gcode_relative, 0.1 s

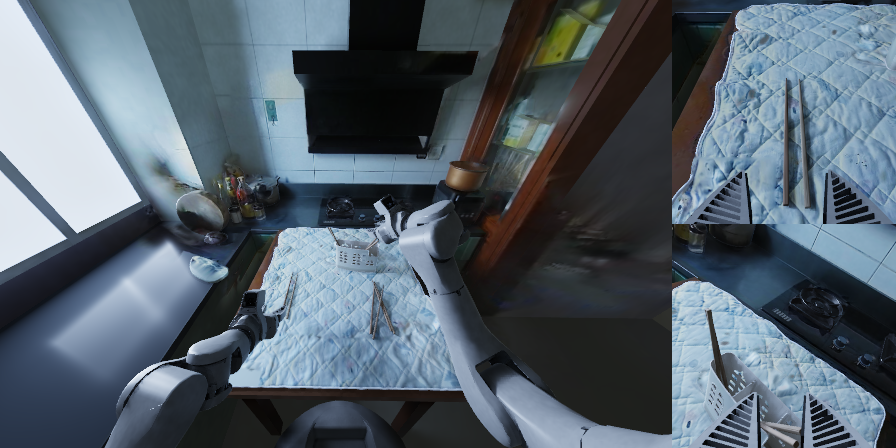R 634 -118 299, 78 22 -58, 48 -82 33, 34. L 435 232 102, 75 0 -67, 0 -100 0, 60. Base. Camera 53 23 699, 84 0 -55, 0 -100 0

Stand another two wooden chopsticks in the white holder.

T1 G91 G1 X0.9 Y0.2 Z-5.2 A-0.2 B-0.3 C-0.4 S36.0
T2 G91 G1 X0.0 Y0.0 Z0.0 A0.0 B0.0 C0.0 S61.4
